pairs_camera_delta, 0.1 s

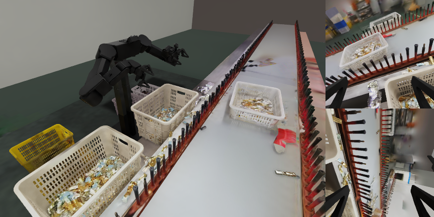R -78 -174 1032, 77 60 -22, 30 -65 -70, 99. L 170 -388 1320, 78 56 -29, -63 67 -40, 100. Base. Camera 980, 0 -83 -56

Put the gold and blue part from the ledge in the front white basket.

R: position x=+0 y=+0 z=+0 | L: position x=+0 y=+0 z=+0 grip=-1 | base forward=+10 left=+0 turn_left=+0.1
